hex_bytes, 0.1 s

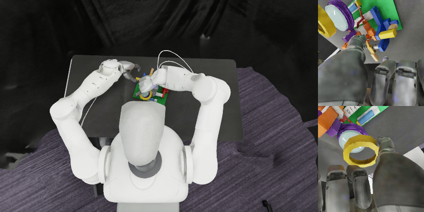R -63 1094 419, -5 100 7, 100 5 0, 72, tips -49 -59 201, -46 -144 198, -17 -77 100, 3 -78 93, 23 -84 83. L -130 1110 544, 34 93 -16, 13 13 98, 65, tips -52 59 201, -51 135 201, -20 75 101, 1 77 96, 18 80 85. Camera 1240, 1 95 30, 100 -1 0

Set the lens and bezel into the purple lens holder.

8117F0808800800800B5680080080080080080080080080080080080080080080080D80B80C8008008004BB800800800800800800800800800800800800800800800
